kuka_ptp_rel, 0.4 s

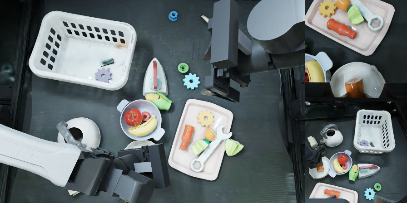R joints -1 77 85 -53 1 1, 36 -123 262, 9 70 -71, 99 -12 0, 73. L joints -28 116 84 -34 -20 -26, -137 36 41, 16 -50 -85, -98 -15 -10, 26. Camera -118 -10 718, 21 0 -98, -2 -100 -1

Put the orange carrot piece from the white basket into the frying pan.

L: PTP_REL {A1 -0.08, A2 -0.05, A3 0.01, A4 -0.03, A5 -0.07, A6 -0.04}
L: GRIP(2.8)
